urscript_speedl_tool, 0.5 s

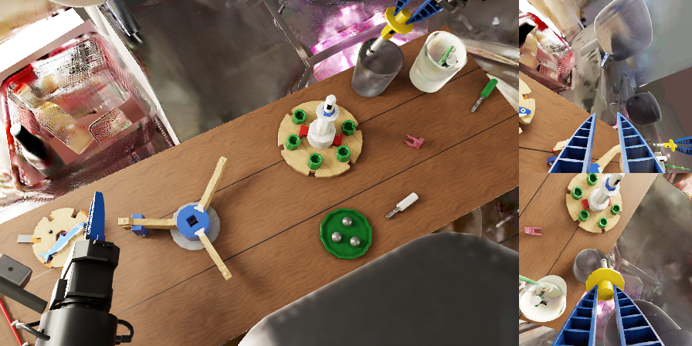R 224 542 475, -38 92 -4, -84 -33 44, 19. L -227 601 183, -5 19 98, 44 -88 19, 27. Camera 878, 0 93 36, 100 0 0

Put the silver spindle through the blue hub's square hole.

speedl(in_tool([0.000, 0.000, 0.000, 0.00, 0.00, 0.00]), a=5) # right
rq_move(255) # right
speedl(in_tool([-0.021, -0.010, 0.041, 0.87, -0.30, -0.79]), a=5) # left
rq_move(186) # left
